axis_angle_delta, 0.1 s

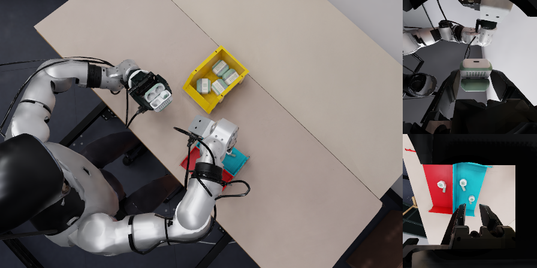R 339 -151 75, 5 -14 -99, 95 31 1, 26. L 280 27 207, 4 -87 50, 100 3 -3, 53. Camera 232 -182 838, 10 13 -99, 75 -66 -1

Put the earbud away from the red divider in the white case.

right position: 0.3 -0.6 -0.8; rotation: -0.98 -0.21 0.06 3.6; gripper: 2.5
left position: 0.0 0.0 0.0; rotation: 0.28 0.44 -0.85 0.1; gripper: 1.2
